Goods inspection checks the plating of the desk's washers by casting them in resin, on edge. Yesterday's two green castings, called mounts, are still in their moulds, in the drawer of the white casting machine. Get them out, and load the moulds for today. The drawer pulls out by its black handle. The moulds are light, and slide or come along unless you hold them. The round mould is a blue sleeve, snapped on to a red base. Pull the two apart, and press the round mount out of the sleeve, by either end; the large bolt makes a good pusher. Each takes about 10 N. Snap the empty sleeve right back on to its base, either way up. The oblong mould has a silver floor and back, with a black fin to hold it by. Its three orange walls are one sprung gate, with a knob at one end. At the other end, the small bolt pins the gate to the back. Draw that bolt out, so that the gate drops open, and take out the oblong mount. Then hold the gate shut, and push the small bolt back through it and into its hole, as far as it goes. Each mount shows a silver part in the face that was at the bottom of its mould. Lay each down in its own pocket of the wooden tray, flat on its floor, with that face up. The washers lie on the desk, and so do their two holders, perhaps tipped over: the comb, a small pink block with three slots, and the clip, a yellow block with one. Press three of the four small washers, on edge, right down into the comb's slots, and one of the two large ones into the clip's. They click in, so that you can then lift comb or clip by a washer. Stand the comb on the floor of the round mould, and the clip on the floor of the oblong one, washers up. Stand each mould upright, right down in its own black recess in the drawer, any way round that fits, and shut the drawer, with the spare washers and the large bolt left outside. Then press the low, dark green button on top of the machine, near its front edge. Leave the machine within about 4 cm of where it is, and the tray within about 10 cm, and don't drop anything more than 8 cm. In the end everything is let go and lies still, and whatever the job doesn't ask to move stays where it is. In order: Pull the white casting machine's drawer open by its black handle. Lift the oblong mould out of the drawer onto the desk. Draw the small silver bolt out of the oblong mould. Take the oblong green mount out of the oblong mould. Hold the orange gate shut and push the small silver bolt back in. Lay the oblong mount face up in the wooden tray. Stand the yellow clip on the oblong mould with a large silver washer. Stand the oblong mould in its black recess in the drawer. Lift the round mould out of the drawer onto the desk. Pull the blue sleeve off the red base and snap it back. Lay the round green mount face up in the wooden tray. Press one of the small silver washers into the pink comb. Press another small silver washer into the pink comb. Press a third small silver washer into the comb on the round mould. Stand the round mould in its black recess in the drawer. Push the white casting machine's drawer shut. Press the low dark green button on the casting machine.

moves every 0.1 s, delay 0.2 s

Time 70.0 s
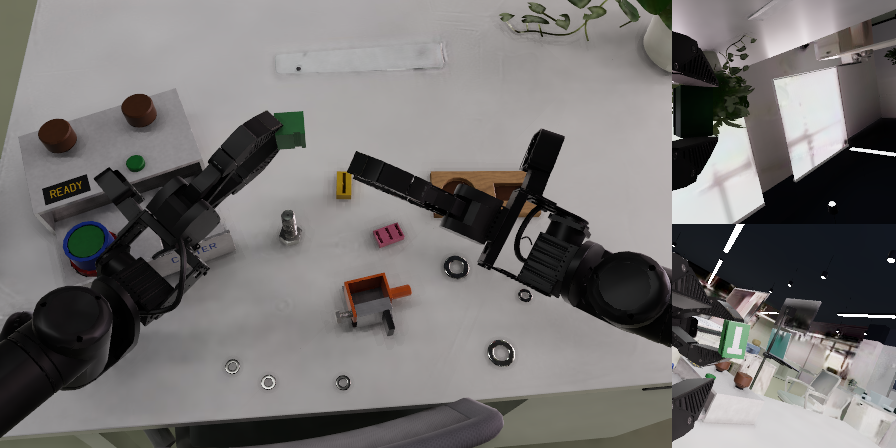C563 R503651351411492544513590542067e617621264 L480648362569483570503403474048e400629246

R494498505494507508500 L500497501
R492499503494506508500 L499498501
R495501501497503504500 L499498501
R496500501497503503500 L499498501
